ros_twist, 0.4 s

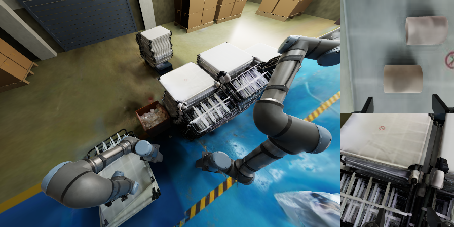R 614 -519 1118, 31 52 -80, 85 -52 0, 60. L -350 475 467, -3 -2 -100, 69 72 -3, 80. Camera -105 3 1592, 49 14 -86, 15 -99 -7

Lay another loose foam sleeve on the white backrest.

right_twist: {linear: {x: 0.000, y: 0.000, z: 0.000}, angular: {x: 0.00, y: 0.00, z: 0.00}}
right_gripper: {position: 0.060}
left_twist: {linear: {x: 0.241, y: 0.109, z: -0.012}, angular: {x: -0.11, y: -0.08, z: 0.09}}
left_gripper: {position: 0.081}
